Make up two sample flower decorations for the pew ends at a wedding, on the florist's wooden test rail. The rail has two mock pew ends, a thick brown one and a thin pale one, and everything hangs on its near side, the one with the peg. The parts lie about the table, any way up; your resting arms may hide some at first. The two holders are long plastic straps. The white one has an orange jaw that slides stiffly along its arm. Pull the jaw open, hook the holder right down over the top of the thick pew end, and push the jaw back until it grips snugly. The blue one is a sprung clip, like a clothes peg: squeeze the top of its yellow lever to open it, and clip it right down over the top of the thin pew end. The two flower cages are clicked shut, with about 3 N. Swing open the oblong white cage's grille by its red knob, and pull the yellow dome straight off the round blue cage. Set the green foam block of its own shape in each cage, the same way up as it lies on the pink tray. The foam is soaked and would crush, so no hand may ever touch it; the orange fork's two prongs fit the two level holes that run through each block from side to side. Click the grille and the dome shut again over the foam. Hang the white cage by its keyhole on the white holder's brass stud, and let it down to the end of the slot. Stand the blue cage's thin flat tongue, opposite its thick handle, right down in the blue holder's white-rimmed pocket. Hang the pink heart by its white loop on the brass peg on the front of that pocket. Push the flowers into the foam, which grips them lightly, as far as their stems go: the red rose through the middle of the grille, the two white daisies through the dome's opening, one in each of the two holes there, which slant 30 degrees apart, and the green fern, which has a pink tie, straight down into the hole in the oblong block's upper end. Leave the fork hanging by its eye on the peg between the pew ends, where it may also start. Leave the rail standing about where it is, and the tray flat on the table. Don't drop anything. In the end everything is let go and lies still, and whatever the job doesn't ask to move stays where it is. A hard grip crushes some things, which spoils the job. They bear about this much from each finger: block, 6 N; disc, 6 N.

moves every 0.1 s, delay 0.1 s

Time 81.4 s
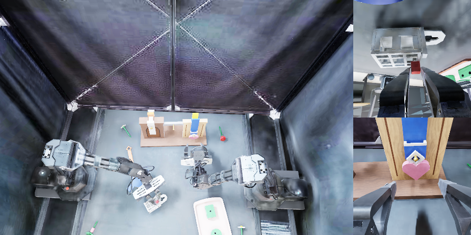C564 R524796360496526596600502504062 L477803287530585457583499555013

hold
hold
hold
L500501500500499500518
L500500500500499500518
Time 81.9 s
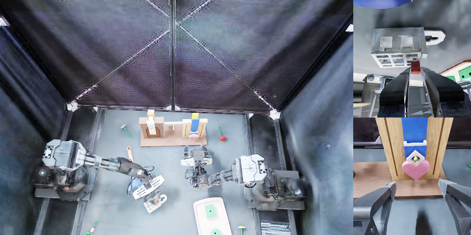C564 R524796360496526596600502504062 L477804287530585457583499555014

L500500500500500500514
hold
hold
hold
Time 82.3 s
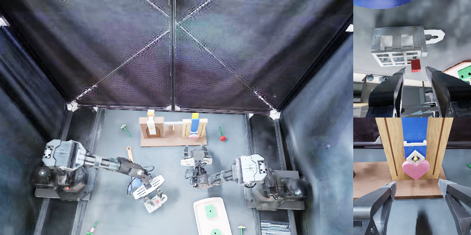C564 R524796360496526596600502504062 L478804287530585457583499556030

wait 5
R489502478499486497460 L496479508504504498520
R479504455497472495460 L492458516507509496520
R472506438495464495460 L493459511516519493511
R473506435495464495471 L497471503522527491500
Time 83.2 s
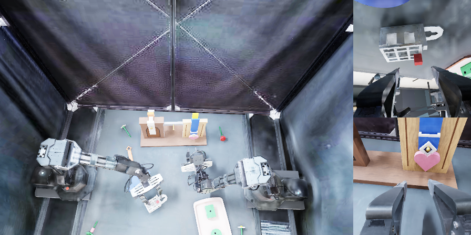C564 R519797351478529593597499523023 L475798290527587460587495549049

R474507437495466495484 L499484494528535491500
R475507439495467496500 L500488489531539491500
R476508438494469496500 L502488489533540490500
R476508438494470496500 L502488490534540490500
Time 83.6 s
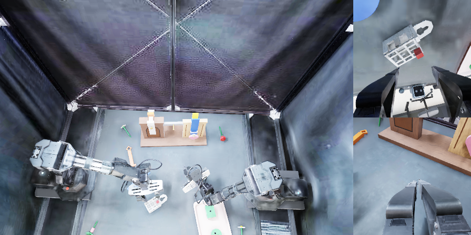C564 R508799329443536574579498561000 L472794290523595480597478505049

R476509438495472496500 L502489490534541490500
R475510437495473496500 L503490490535541491500
R474510436496474496500 L503491491535540492500
R473509435496474497500 L501493491536540492500
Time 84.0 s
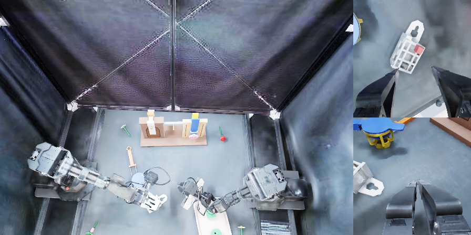C564 R499801308424543548553499585000 L471794287529596507584478450049

R475512449497480497500 L504500495531534494500
R477514463498485498500 L505507499526528495500
R485510481498492499500 L505507502516516497500
R492507492499497499500 L504502502508508498500
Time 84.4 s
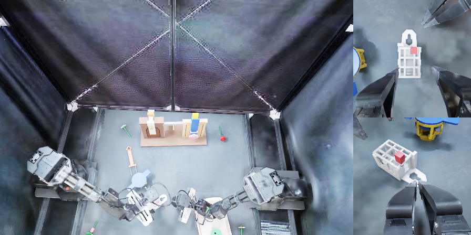C564 R490804292416546528532501595000 L471794286542587525558496418049

R495504499 L503500500503504499500
R497504500 L502499499
R498504501 L502500498
R498503502 L502499498
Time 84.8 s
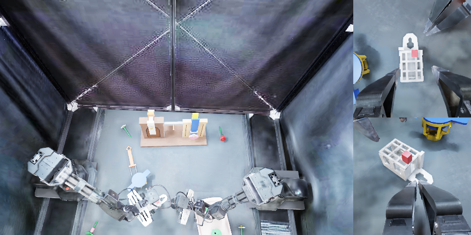C564 R489805290415547526530502595000 L472794286544586527555498416049

R498502501 L501499498
R499501502 L501499499
R499501501
hold
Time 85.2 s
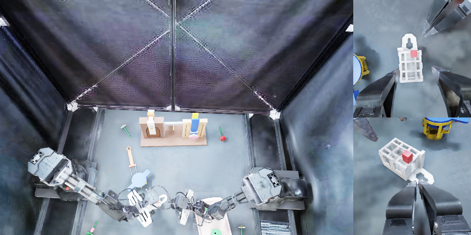C564 R488805290416547526530502595000 L472794286544586527553499415049

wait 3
R493507504 L505507504500499500479
R487513508501500501500 L508512507500499500479
R484514511 L509515509500499501488
R487512509 L509512510
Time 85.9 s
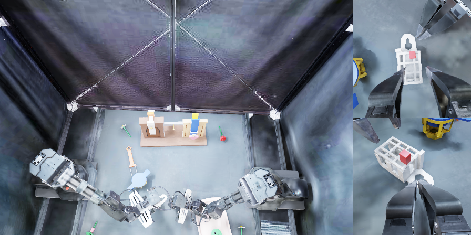C564 R486809292416547526530501595000 L473797286544586527552499415030

R492509503 L509510509
R498508498 L508509507
R501507496 L507508506
R500503496 L506504505
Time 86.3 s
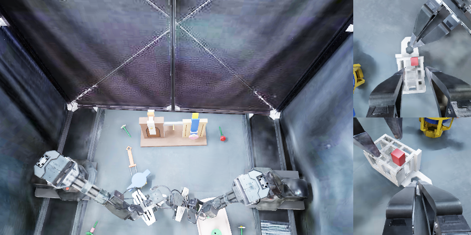C564 R483812294416547527531500595000 L475801288544586527552500415029

R500503496 L505503505
R500504495 L505504504
R501505495 L506505505
R502507495 L506506505
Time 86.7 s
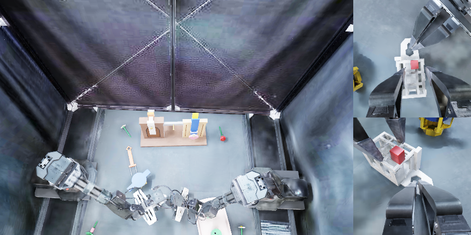C564 R483813294416546528531501595000 L476804288544586527552500414029

R503506495 L505504505
R503506496 L504501504
R504506496 L503499503
R504507496 L503498503
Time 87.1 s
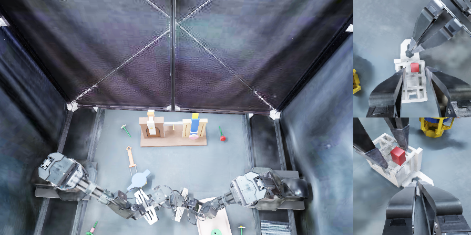C564 R483813294415545528531501595000 L477805289544586527552500414029

R504506496 L502498504
R504506496 L502498504
R504506496 L503498503
R504506496 L502498501
R505507496 L502498499
R504506496 L502498500
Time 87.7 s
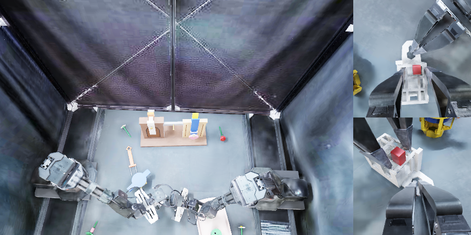C564 R483814294415545528531501595000 L477805290543586527553500415029

R504506496
R504506496
R504506496
R504506496
R505507496
R504506496
R504506497
R504506496
R504506496
R505507496
R504506496
R504506496
R504506496
R504506496
R504506496
R504506496
R506508497 L499501500500501500479
R506509495 L500500499500500500479
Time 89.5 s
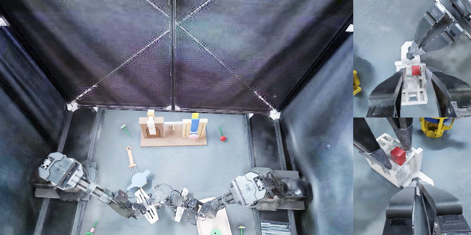C564 R483814294415545528531501595000 L478805290544586527553500415029

R506509495 L499500500500500500490
R506509496
R506509496
R506509496500498497500
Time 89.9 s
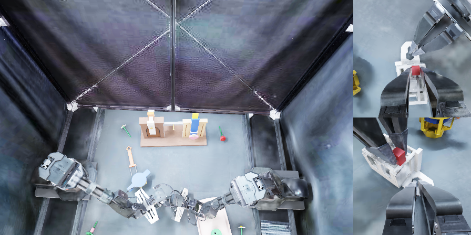C564 R482813294415544528531501595000 L478805289544586527553499415012

R506509496500498497500
R507509495500498497500
R507510496
R507509496
R507509497
R507509496
R507509496 L499490498503501494500
R507509496 L499481495506501488500
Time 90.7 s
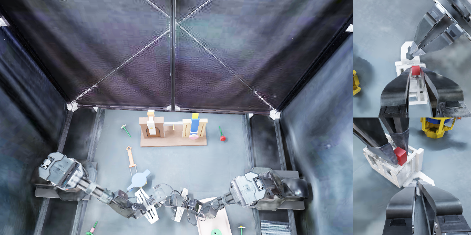C564 R482813294414544527531501595000 L478805289544585527553499416012

R507510497 L496475494511501483500
R507510497 L494473492514502480500
R507510497500499497500 L488477489517503479500
R508511497500499497500 L485481488518503478500
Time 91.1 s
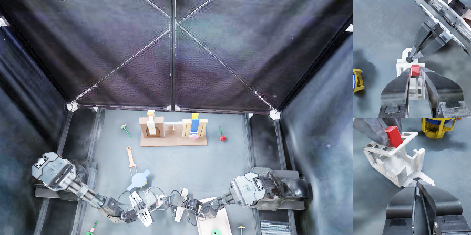C564 R482813294414544527531501595000 L476798288560571537555497417012

R507510497499499497500 L481485486519503478500
R507510497499499497500 L479487483519503478500
R507510497500499497500 L477495483519503479500
R508511498500500497500 L476500482519502479500
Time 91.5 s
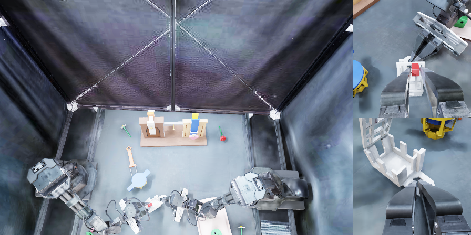C564 R482813294414543527530501595000 L469791284577543547554496416012

R508510497500500497500 L476506483520502479500
R507510498500500497500 L476510483520501478500
R507509498500499497500 L484508488514502486500
R507509497500499497500 L490507494508501495500
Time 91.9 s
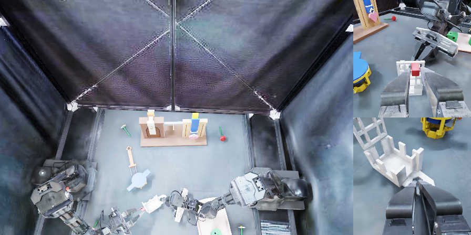C564 R482813294414543527531501595000 L462792280585511552553497415012

R507509498500499497500 L497505498503500500500
R507509498500499497500 L498505498
R507509498500499497500 L497505498
R507509498500499497500 L498505498
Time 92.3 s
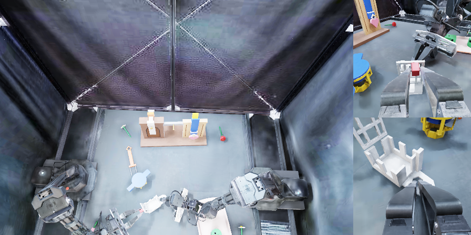C564 R482813294414543527531501595000 L461792279585507552552498415011

R508509498500500497500 L498504499
R507509498500499497500 L499504499
R507509497500499497500 L499503499
R507509498500499497500 L499503500
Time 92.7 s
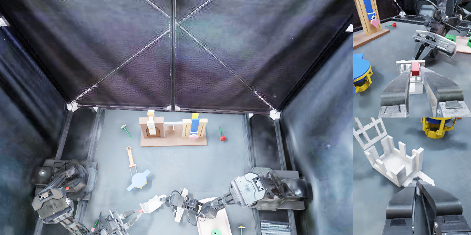C564 R482813294414543527531501595000 L461792279585506552552499415011

R507509498500499497500 L499503500
R507509498500499497500 L500503500501500501519
R507509498500499497500 L500502500501501501519
R507509498500499497500 L500500500500500500512
R507509498500499497500
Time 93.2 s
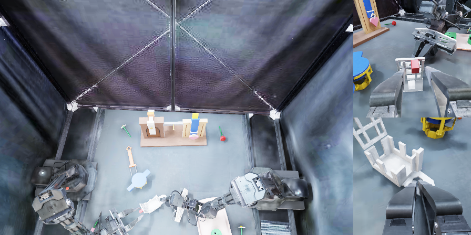C564 R482813294414543527531501595000 L460794278585507552552500415029

R507509498500499497500
R507509498500499497500 L500498501
R507509498500499497500 L500498500
R508509498500499497500
R507509498500499497500
R507509498500499497500
R507509498500499497500
R507509498500499497500
R507509498500499497500
R507509498500499497500
R507508498500499497500
R507509499500500497500
R507509498500499497500
R507509497500499497500
R514485496499498496500 L485498490
R521460494498497495500 L470497481
R513452506496494492500 L475497482
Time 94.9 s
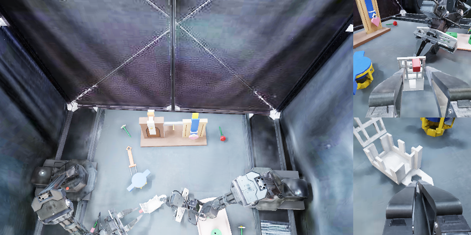C564 R483813294415545527530501595000 L459793278585507553553500415029

R502455518496491489500 L488498490
R492470539497485484500 L498499500
R486476549497481483500 L500499502
R482480550498475484500 L501498501
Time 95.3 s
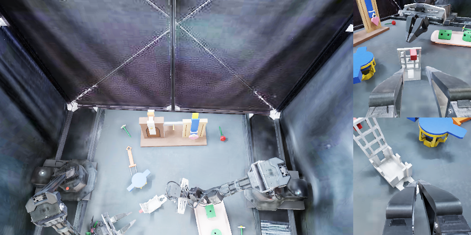C564 R485800298420558515518500598000 L452793273586507551551500414029

R481483547499470485500 L501498501
R480480545499465489500
R480481545499462492500
R481481546500458495500
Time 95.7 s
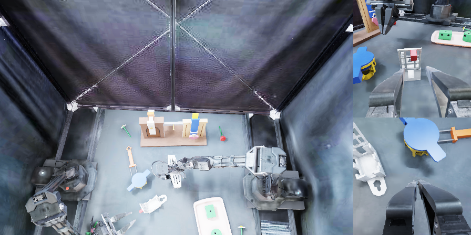C564 R478794319434574484476499597000 L452793274585507551552500414029

R482482546501455497500
R484494525500466499500
R486507505499479499500
R489507491499489500500
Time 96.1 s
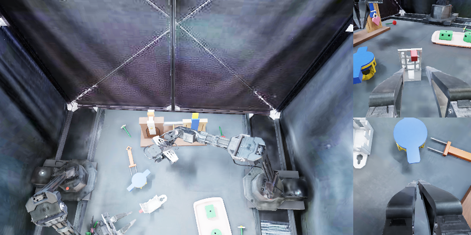C564 R472791334451577459436500577000 L453793274585507552552499415029

R494500490499495500500
R497495492
R497494494
R498495494
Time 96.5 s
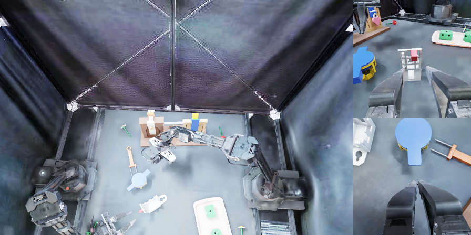C564 R471794333454577456431501573000 L453793274585507552552499415029

R498494494
R498495494
R498495497
R499496499
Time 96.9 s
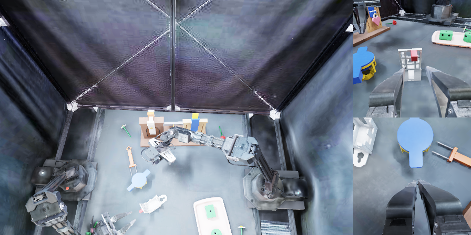C564 R470793332455577455431501572000 L453793274585507552552499415029

hold
R500497499
R500497500
R500498500
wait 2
R500498500
hold
R500498500
hold
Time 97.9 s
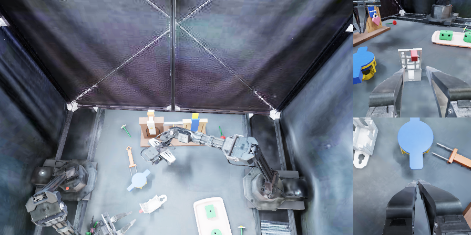C564 R470793331454577455431501572000 L453792274585507552552499415029

hold
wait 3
R497504497500500500540
R495507493500500500540
R493511490500500500536
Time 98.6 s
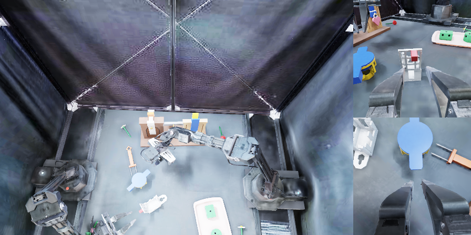C564 R469792331454576455431501572020 L453793274585507552552499415029

R492515489499499499516
R492518491499500499505
R491519493
R490520493
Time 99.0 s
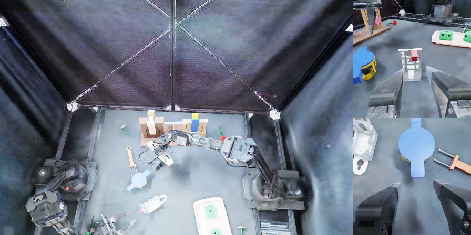C564 R467794328453576455430500572046 L453793274585507552552499415029

R491521492
R492520492
R495515496
R495513496
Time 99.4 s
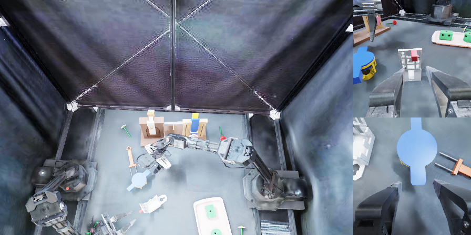C564 R464798325453576455431500572046 L453793274585507552552499415029

R495515497
R495515497
R494516497
R495516497
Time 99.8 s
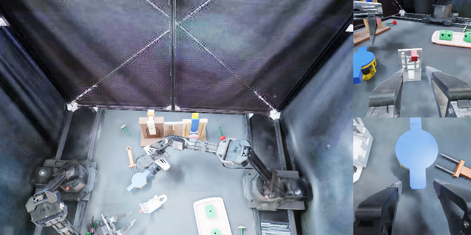C564 R463800324453576455431500572046 L453793274585507552552499415029

R495514497
R497511498
R498509499
R499509500
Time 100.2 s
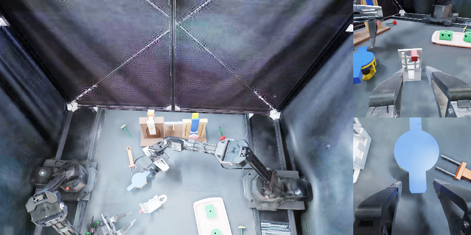C564 R462802324453576455431500572046 L453793274585507552552499415029

R499508500
R499509500
R499506500
R499503500
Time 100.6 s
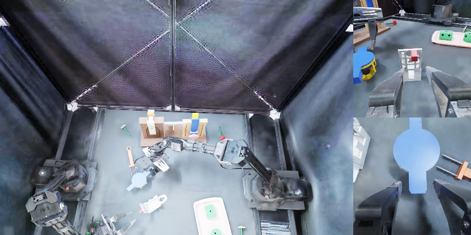C564 R462803324453576455431500572046 L453793274585507552552499415029

R500502500
hold
hold
hold
R501501500500500500460 L500500499501500500521
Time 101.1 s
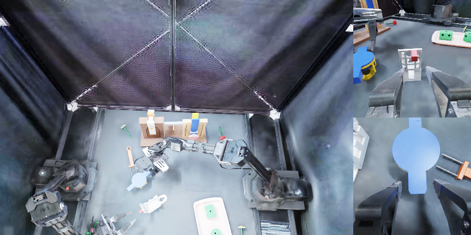C564 R462804324454576455431501572046 L453793274585507552552499415029

R500501500500500500460 L500500500501500500520
R500500500500500500468 L500500499500500500511
R501501500500500499476
R501501500500500500476
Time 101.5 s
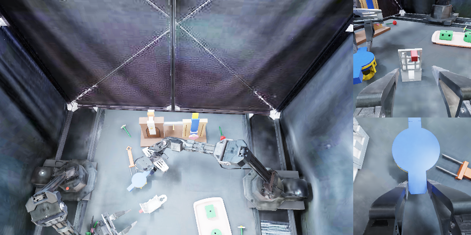C564 R461804324453576455431500572025 L453792274585507552552500415049

R500501500500500500476
R501470499497504499490 L493491512516498502500
R502441498494508498490 L486482523532496503500
R504432496488515495490 L483474532540491503500
R505438494483522493490 L482471534541489503500
R507451490477528488490 L481469533541486503500
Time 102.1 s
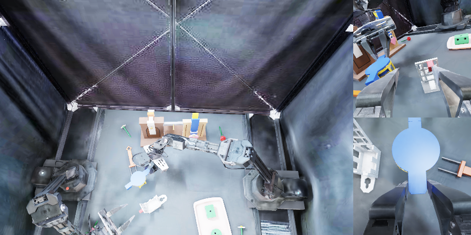C564 R463794322454575453439511578025 L450786279582492556556525421049

R509456488472531485490 L481468533541483504500
R509458487470532484490 L490471531531485503500
R510458487469531483490 L500473528521488501500
R509458488468530483490 L503484519511494500500
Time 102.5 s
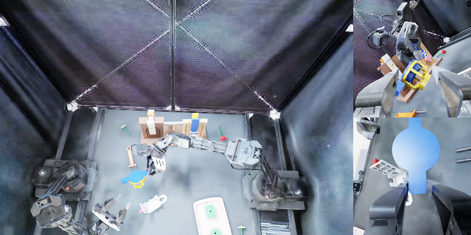C564 R466780316448567447483552583025 L445774290572465560567558454049

R510458488468529482490 L501492511504497499500
R510459487468528481490 L499497505
R510459486467527481490 L498498503
R510459485466525481490 L498499503
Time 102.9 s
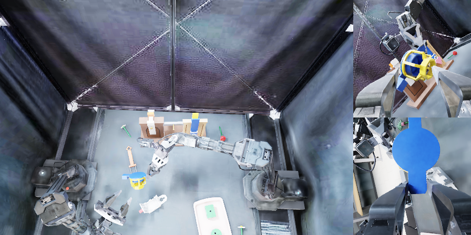C564 R469768310442557442528581552025 L446771293569461561569560460049

R511460484466524481490 L499499502
R511461484466522480490 L499499502
R511460482466520480490
R508462484465519479490
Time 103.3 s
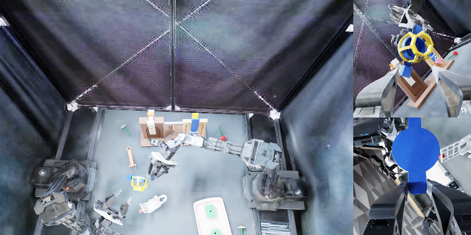C564 R471758305437548439556582507025 L446771294569461561569560461049

R507463485464518479490
R505476490477510487490
R504486496491504496490
R503493498
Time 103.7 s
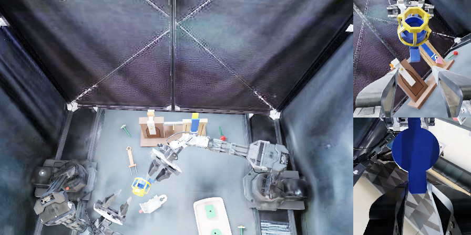C564 R473747300434537435571559462025 L446771294569461561569560461049

R503494499
R503495499
R503494498
R502495499
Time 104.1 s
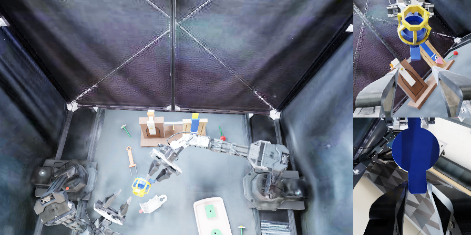C564 R473746300434537435571559461025 L446771294569461561569560461049

R501498500
hold
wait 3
L509496508500500501491
L516492514501500501491
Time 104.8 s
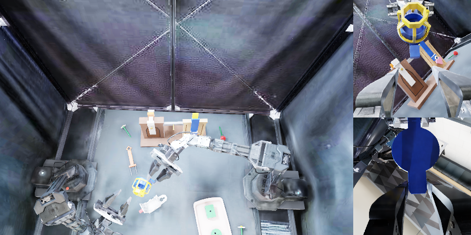C564 R473745299433536435571559461025 L446770294569461561569560460048

L519491516501499502494
L514493512
L512495509
L511496507
